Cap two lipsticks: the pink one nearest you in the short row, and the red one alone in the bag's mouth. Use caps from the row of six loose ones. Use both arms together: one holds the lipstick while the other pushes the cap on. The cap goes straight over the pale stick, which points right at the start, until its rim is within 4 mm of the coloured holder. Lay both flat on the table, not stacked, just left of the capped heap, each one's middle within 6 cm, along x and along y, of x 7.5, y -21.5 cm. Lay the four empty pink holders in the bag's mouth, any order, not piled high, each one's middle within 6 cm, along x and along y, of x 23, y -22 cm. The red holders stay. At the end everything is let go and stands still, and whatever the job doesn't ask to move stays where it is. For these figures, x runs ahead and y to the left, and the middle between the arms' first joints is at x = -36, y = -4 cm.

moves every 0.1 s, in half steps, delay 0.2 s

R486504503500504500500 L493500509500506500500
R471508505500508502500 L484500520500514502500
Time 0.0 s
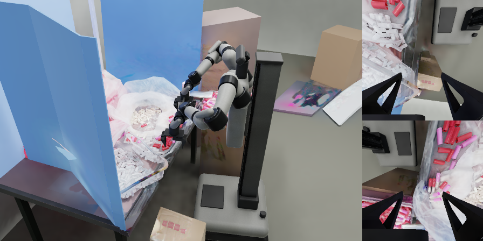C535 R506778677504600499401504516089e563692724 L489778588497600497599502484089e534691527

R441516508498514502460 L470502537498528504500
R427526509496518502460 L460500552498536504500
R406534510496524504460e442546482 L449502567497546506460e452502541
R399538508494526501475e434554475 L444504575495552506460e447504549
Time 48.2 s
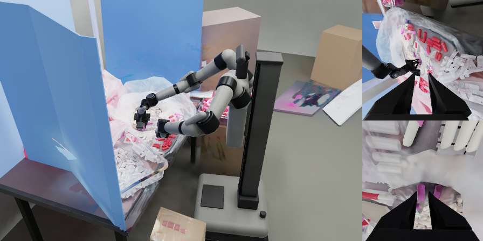C535 R437808678501599511400500504025e519723683 L472772618490565575489574434030e527697531

R564472462500472498530
R584492442498466496517
R593502437498464496500
R585512440496466498500
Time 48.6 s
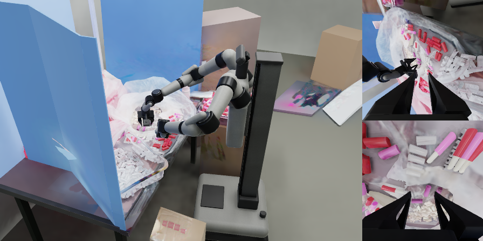C535 R445800669498599511401499484054e525719695 L472772618490565575489574434030e527697531

R570518449496470500500
R547526469498478498500
R534532479500484498500
R517520492500492498500
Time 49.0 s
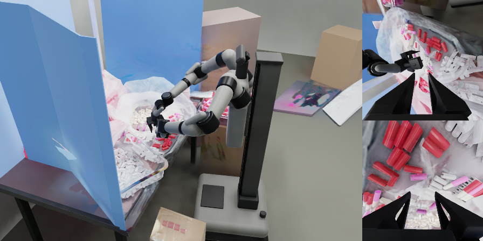C535 R460802657496600508408500461055e530718701 L472772618490565575489574434030e527697531

R512512497
R508506499
R508506501
R508506501
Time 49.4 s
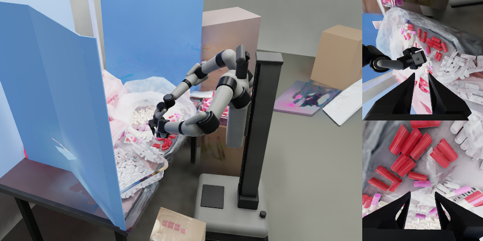C535 R462804655496600508410500456055e530719701 L472772618490565575489574434030e527697531

R508506501
R506504501
R504504500
R504502500
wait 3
R502514502500498502500
R503528506500494502500
R503538506
R500538504
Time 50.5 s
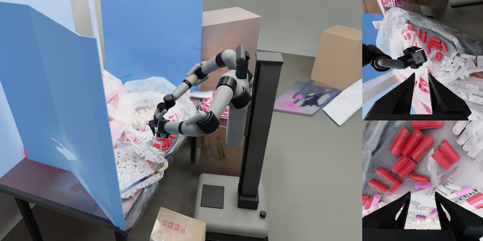C535 R463806655496600507410500455055e530720701 L472772618490565575489574434030e527697531

R496522496
R497506492
R494498495500500502460
R492498497500500502460
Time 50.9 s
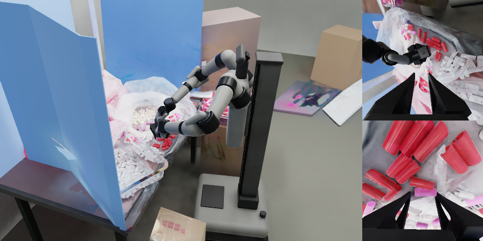C535 R464813657497600508411501455055e531723700 L472772618490565575489574434030e527697531

R494498497500500502460
R494498499500500502461
R496498500500500502461
R498498500500500502461
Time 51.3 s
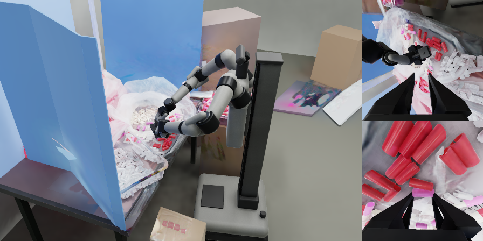C535 R464813656497600508411501455040e531723700 L472772618490565575489574434030e527697531

R498474500
R498448500
R498456502
R497482506
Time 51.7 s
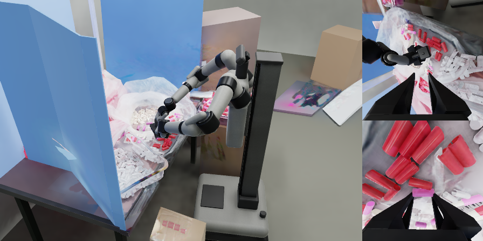C535 R463810656496600507411500454040e531722701 L472772618490565575489574434030e527697531

R506502505
R508504503
R508502503
R508502503
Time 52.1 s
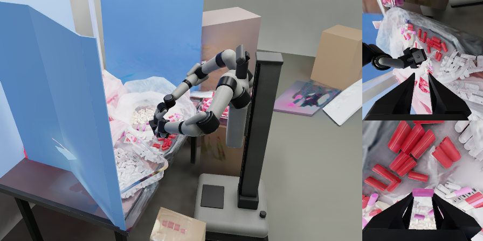C535 R462806656494600508411498454040e531719702 L472772618490565575489574434030e527697531

R506502501
R504502498
hold
hold
hold
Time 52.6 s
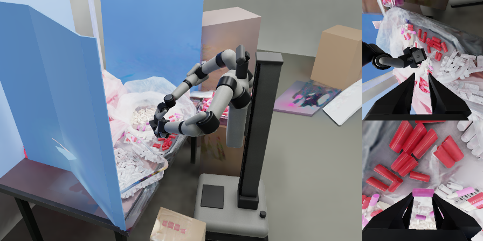C535 R463806656495600508411499454040e531719702 L472772618490565575489574434030e527697531

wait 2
R495488508500506498490
R490476517500512498490
R469468545500522502490
R448462571500530504490
R435476600502538502490
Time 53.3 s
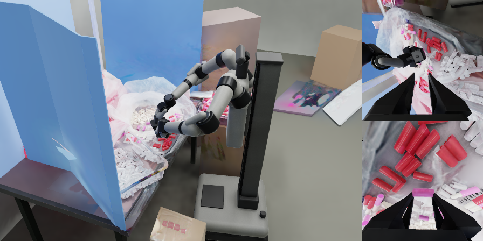C535 R464806657499600508410502457040e531719702 L472772618490565575489574434030e527697531

R436494618502544500490
R439512608500544500490
R447528587498540500490
R467544549498528500490
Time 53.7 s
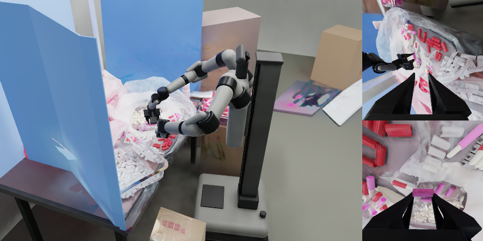C535 R451800679499600509401500486040e530718703 L472772618490565575489574434030e527697531

R479550524498518500490
R486544501498506502490
R493538493
R493518493500498502514
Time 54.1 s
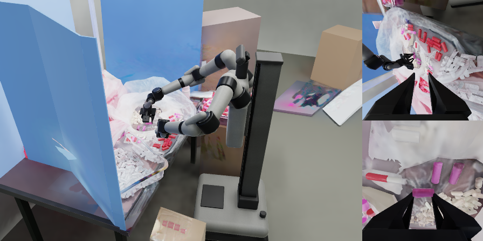C535 R445809690502600507400501507040e526722697 L472772618490565575489574434030e527697531

R494506497500498502513
R492498499502498502511
R492496501
R494498501
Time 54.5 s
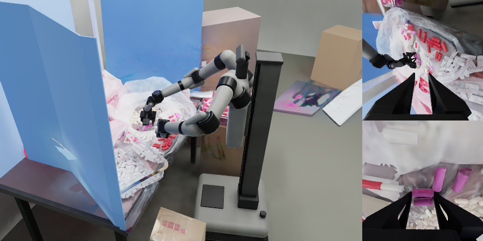C535 R445813689502600507400501506049e526725695 L472772618490565575489574434030e527697531

R494498501
R496498504
R496498502
R496498500
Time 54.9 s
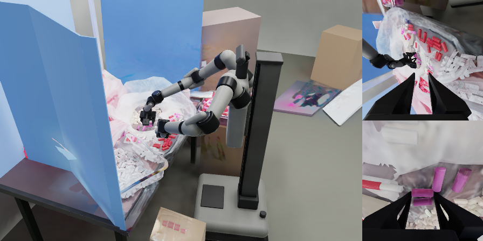C535 R445813689501600507400501506051e525725694 L472772618490565575489574434030e527697531

hold
hold
hold
hold
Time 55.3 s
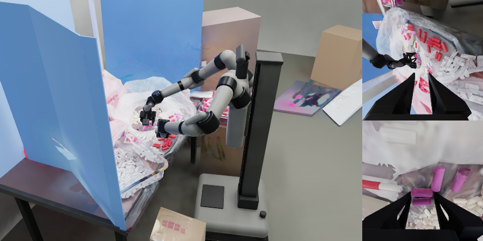C535 R444813689501600507400501506051e525724694 L472772618490565575489574434030e527697531

R500482500
R500466500
R496446481492510503500
R494442465485518507500
R487458426477526510472
R483474396469534513472
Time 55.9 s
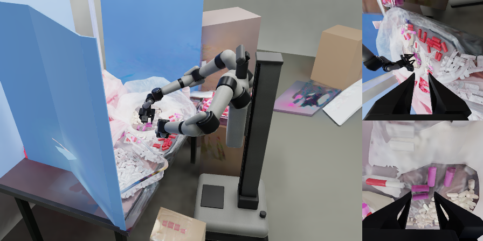C535 R443805686498600504400498510051e526723697 L472772618490565575489574434030e527697531

R479492371464538516485
R482504359462538516500
R487520370465534512500
R490526384467530511500
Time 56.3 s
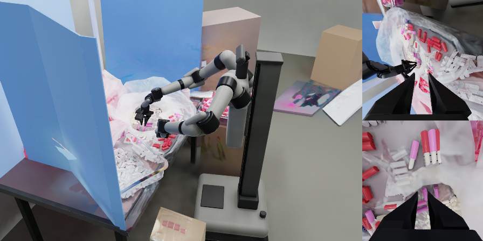C535 R438799667485598485407491535022e527727695 L472772618490565575489574434030e527697531

R496532419475522507500
R502532444481514504500
R503520474490508501500
R505508490
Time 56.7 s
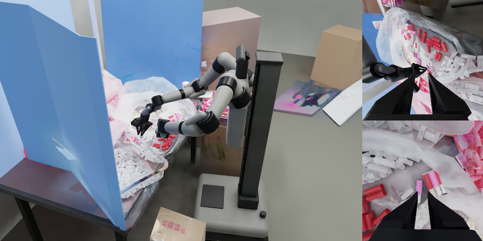C535 R435803649473592472415491553022e527738687 L472772618490565575489574434030e527697531

R504502496
hold
hold
R502504496
R502508498
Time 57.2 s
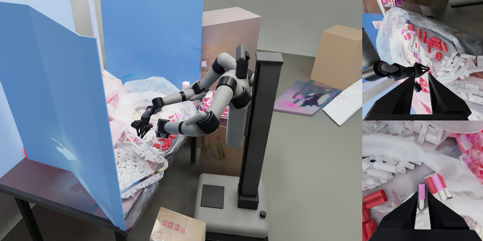C535 R435806646471591469417493556022e528741685 L472772618490565575489574434030e527697531

R500512498
R502514498
R504516498
R502514498
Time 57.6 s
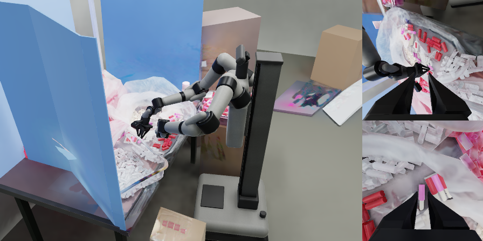C535 R435807646471591469417493556022e528741685 L472772618490565575489574434030e527697531

R502512498
R502512498
R500512500
R500514500
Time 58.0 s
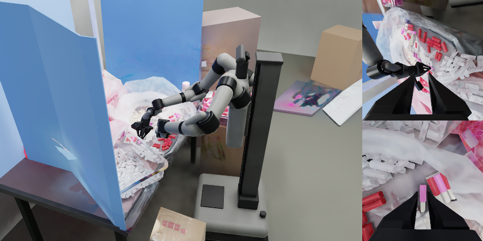C535 R435809645472590468417494556022e528742684 L472772618490565575489574434030e527697531

R502514500
R502514500502498500500
R502514500
R500512500
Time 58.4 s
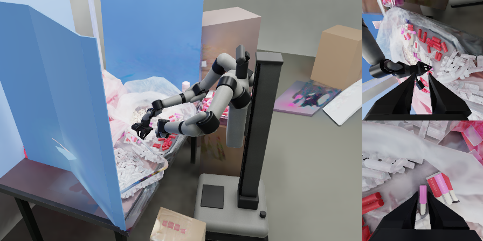C535 R435811645472590468417494556022e528742683 L472772618490565575489574434030e527697531

R500508498
hold
hold
hold
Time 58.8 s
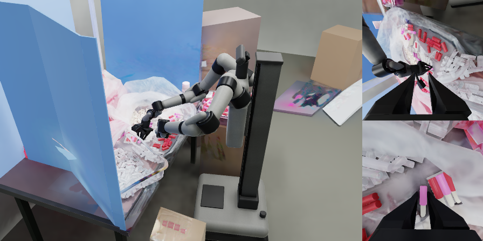C535 R435812645472591468417494556022e528742683 L472772618490565575489574434030e527697531

hold
hold
hold
hold
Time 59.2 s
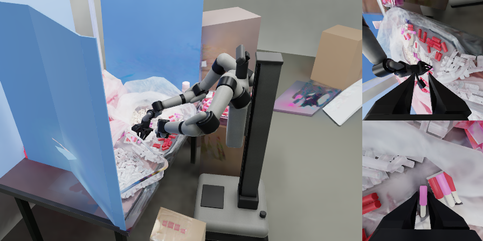C535 R435813646472591469417493555022e528743683 L472772618490565575489574434030e527697531

R500500500500500500478
R500500500500500500478
R502500500500500498486
R500500500500500500486
R500500500500500500486
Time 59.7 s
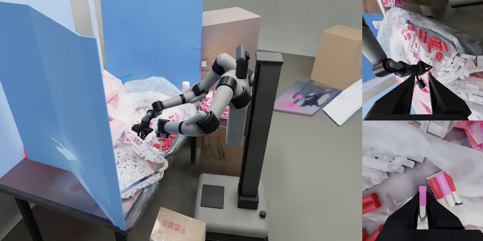C535 R435813645472591469417493555014e528742683 L472772618490565575489574434030e527697531

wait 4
R502482500
R502466500
R508452505498490504490
R514448505497480510490
R532454519496466518490
R552460525496456524490
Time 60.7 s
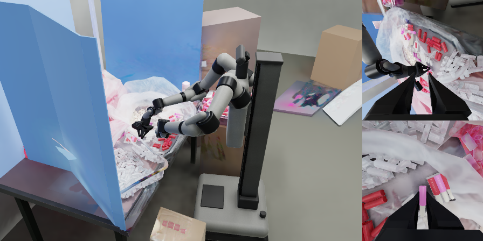C535 R436806646471590467415492552014e530742688 L472772618490565575489574434030e527697531

R567474535495452526490 L489506511492498501500
R577486536496452524490 L478514520486496501500
R577486536494452521490 L455526546474492501500
R571478533494450523490 L441536564464488500500
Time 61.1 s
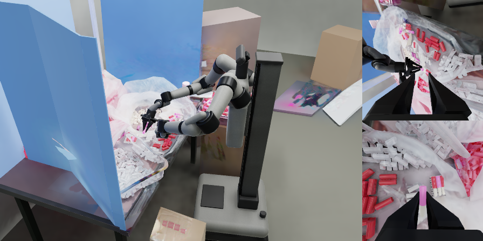C535 R444797650467582453406475523014e541739704 L471773618489569572490571431030e525698532

R569478533495450526490 L431544583456488501500
R571480529493452525490 L426552591452486501500
R574482528493452525490 L430566591450486501500
R572480527493452525490 L438574592450486499500
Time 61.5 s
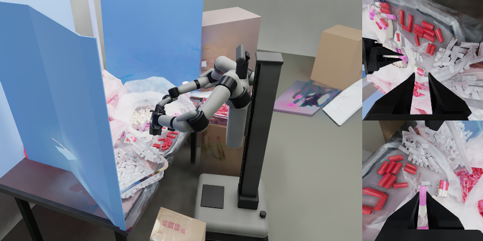C535 R458792656472573438410458490014e553735715 L458783627482587546498546411030e515703544

R567482529495452526490 L456578576456488499500
R567484529495454526490 L473580566460490500500
R570482523493452525490 L494568542470494499500
R570484519493452527490 L503550528482496498500
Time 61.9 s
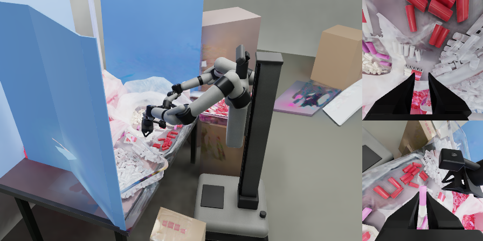C535 R473787660484565426429440463014e558731720 L444798640478597510508512401030e504713570

R562486506493458525490 L502522518492498499500
R555488494494462521490 L501506506
R539492488497470514490 L503500506
R522492484495480510490 L502500504
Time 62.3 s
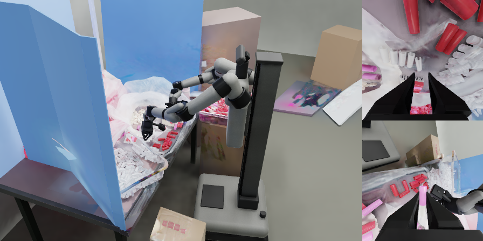C535 R486784663498560420458427446014e560731720 L443807643478598497512500401030e503717584

R509496491497490506490 L502500504
R500496496 L502500504
L502500504
L502500504
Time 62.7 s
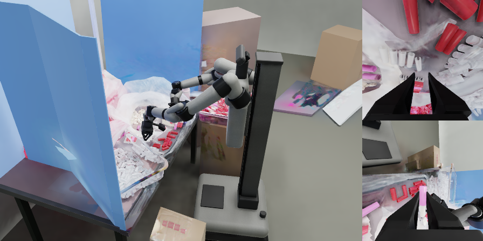C535 R490783662504559419469424443014e559733719 L443807643479598497512499401030e503717584

hold
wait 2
L500514502500498500494
L502526502500494500494
L504536502500492498500
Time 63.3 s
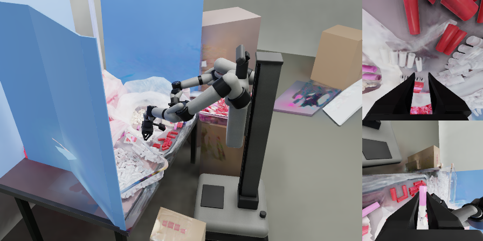C535 R490783662504559419469424443014e559733719 L443807644478598497512499401029e504718584

L504538500500492498500
L502524502
L502510504
L498502502502500500477
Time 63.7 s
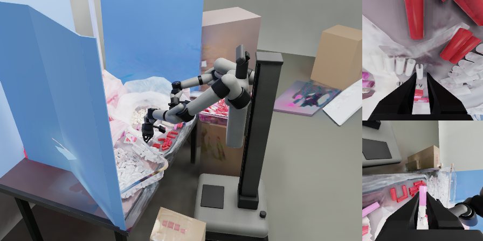C535 R490783662504559419469424443014e559733719 L444813644479598495517498401024e504721587

L496502500502500500477
L498502498502500500490
L509516489498500498489
L503506492500500500489
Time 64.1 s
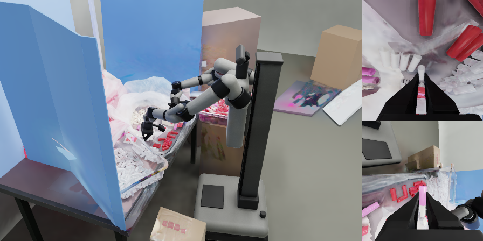C535 R490783662504559419469424443014e559733719 L442812646478597497517501401012e504721588

L501506492
L501506490
L503506494
L501504492
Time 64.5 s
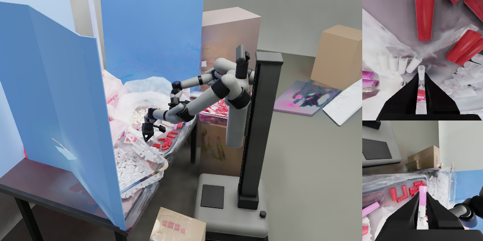C535 R490783662504559419469424443014e559733719 L443813646478598497516501401013e504721588

L501504494
L501504492
L501504494
L501504494
L503506492
L503506492498498500514
L501504494498500500509
L501504494498500498507
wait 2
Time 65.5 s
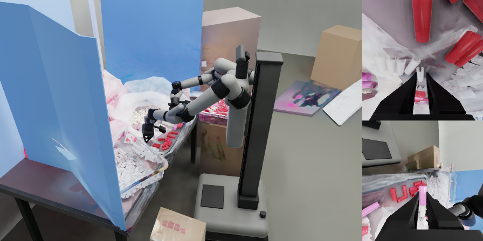C535 R490783662504559419469424443014e559733719 L444814645478597496517500401022e504722588

hold
L500500502
L500504500
L500504500500500500479
L500504500500500500479
L500504498500500500488
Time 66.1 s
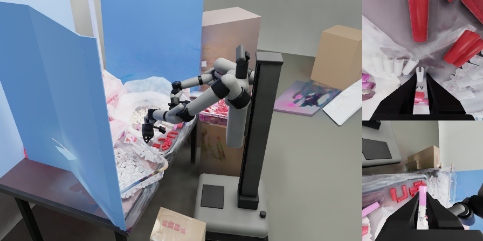C535 R490783662504559419469424443014e559733719 L444814645479598496517500401021e504721588

L500504498500500500488
L500504498500500502488
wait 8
L500488500
L500472500
L502458502506504497490
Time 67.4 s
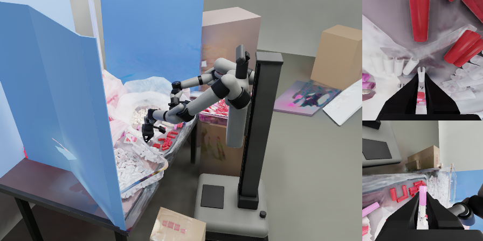C535 R490783662504559419469424443014e559733719 L444814645479598496517500401013e504721588

L498446504511506495490
L508448505523516490490
L515450514536524486490
L523456514540528484490
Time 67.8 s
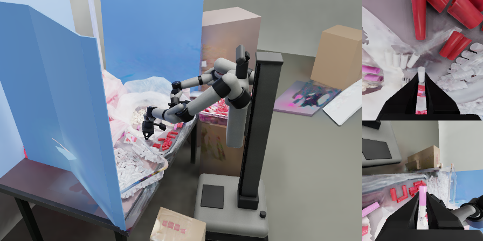C535 R490783662504559419469424443014e559733719 L445807646482598503512505401013e504719583

L530458519540528482490
R497500492 L536462524542528480490
R494500483498496502490 L536464524542528482490
R490498481496496502490 L542474522540528482490
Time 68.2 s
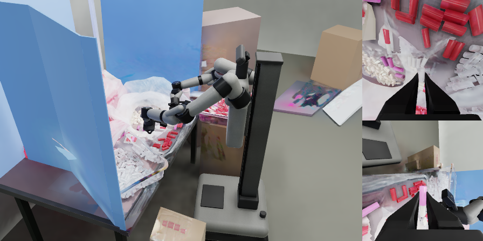C535 R490783662504559419469424443014e559733719 L450799649496596529496528404013e503716577

R492500481498496502490e479496492 L547474527542528480490
R490502477498494502490e477498490 L551472533544530478490
R487498467496492504490 L555474534542532478490
R488500459494492503490 L555482532538528480490
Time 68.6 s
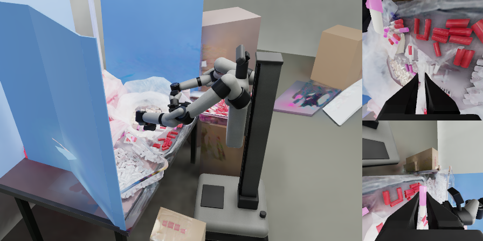C535 R489783656506556417473421445014e556735717 L458791652519580557483560422013e503720580

R494504457494490501490 L555484532536526482490
R495504469496492502490 L544486521525518489490e517546508
R494502477 L531486511517512492490e513530487
R496502483500496502490e486496495 L521488492508506497490
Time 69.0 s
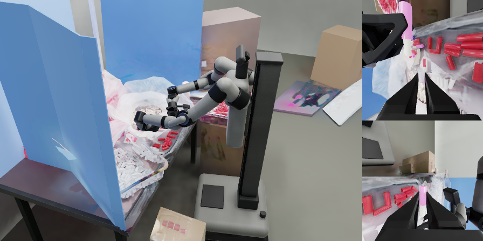C535 R488782648510552415478418447014e552738713 L468788656540560569480579442013e505730587

R500504484500496500490e486494495 L514492479
R495498489 L510498483
R494500499 L501500490
R494502503
